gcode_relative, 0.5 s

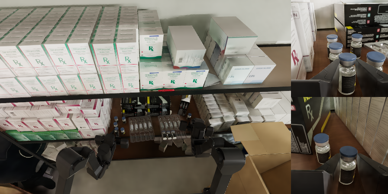R 438 -372 48, 89 -30 -35, -31 -95 1, 16. L 400 117 45, 97 -19 -13, -19 -98 -1, 16. Camera -44 -36 853, 66 -4 -75, -6 -100 0

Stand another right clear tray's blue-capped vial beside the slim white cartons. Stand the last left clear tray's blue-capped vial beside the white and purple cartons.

T1 G91 G1 X-0.8 Y0.7 Z-2.7 A-0.1 B-0.1 C0.0 S30.3
T2 G91 G1 X-0.4 Y-0.2 Z0.2 A-0.1 B0.2 C0.0 S29.5
